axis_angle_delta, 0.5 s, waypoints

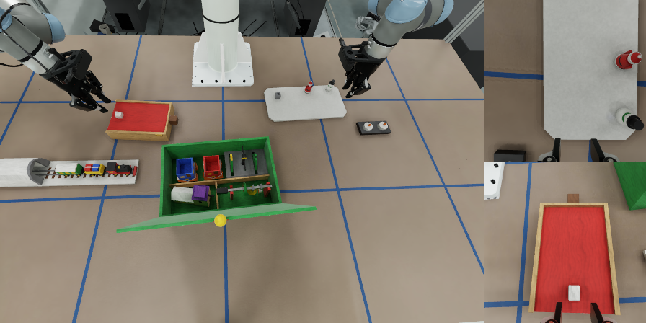R 307 -401 109, 2 34 -94, 100 -6 0, 37. L 246 473 98, 0 0 -100, -100 -5 0, 38. Camera 804 7 707, -41 7 -91, 6 100 5

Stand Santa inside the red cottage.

right position: 0.0 0.0 0.0; gripper: 3.8
left position: -8.3 -11.5 1.1; rotation: 0.92 0.40 0.07 0.1; gripper: 3.8
